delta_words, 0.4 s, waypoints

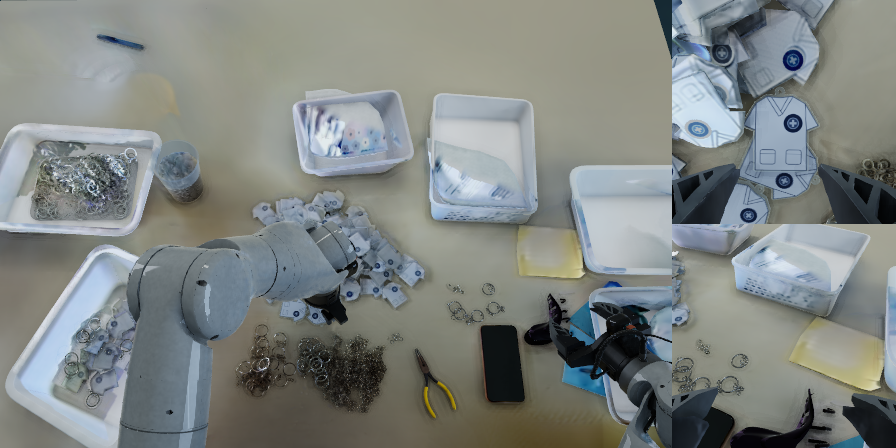R 420 1041 306, -28 59 76, 93 -1 36, 79. L -32 1158 366, 0 100 -1, 58 0 -81, 48. Camera 1190, 0 91 43, 100 0 0

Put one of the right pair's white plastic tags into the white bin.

L right 2 down 18 near 1 tipaway 0 open 1
